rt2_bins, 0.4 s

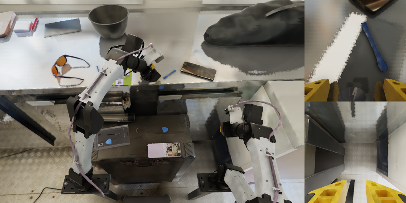R 214 -343 132, 50 2 -86, 4 -100 0, 20. L 450 -13 263, 29 -69 -66, -91 -41 3, 60. Camera -126 15 859, 56 -1 -83, -1 -100 1

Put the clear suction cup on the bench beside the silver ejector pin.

0 128 128 128 128 128 128 200 128 128 126 129 129 128 95
